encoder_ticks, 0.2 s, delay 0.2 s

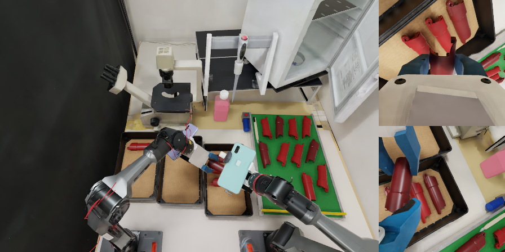R joints 48 52 -46 -14 49 124, 229 -117 164, 56 33 -76, 80 -47 39, 48. L joints -34 96 -79 -21 56 53, 275 -51 139, 15 -49 -86, 80 -45 40, 33. Camera -117 25 1007, 56 2 -83, 1 -100 -2
2592,2639,1528,1887,2605,3453,48,1660,3139,1148,1813,2688,2646,33

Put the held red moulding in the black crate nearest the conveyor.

2453,2507,1577,1965,2674,3340,49,1629,3142,1148,1829,2708,2528,26
